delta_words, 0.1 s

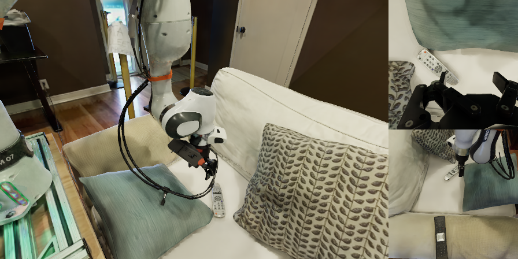R 45 558 529, 3 100 1, -70 1 71, 85. Camera 843, 3 56 83, 100 -5 0

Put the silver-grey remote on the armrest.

R right 17 up 2 away 15 tipnear 1 cw 4 tipleft 1
